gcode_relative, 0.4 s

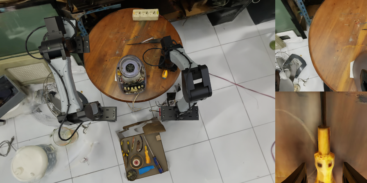R 261 -162 16, -1 0 -100, -26 -97 0, 44. L 284 272 306, 48 0 -88, 0 -100 0, 98. Camera -89 2 1104, 19 0 -98, -1 -100 0

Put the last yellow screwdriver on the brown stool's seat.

T1 G91 G1 X0.0 Y0.0 Z0.0 A0.0 B0.0 C0.0 S6.4
T2 G91 G1 X0.0 Y0.0 Z0.0 A0.0 B0.0 C0.0 S97.7
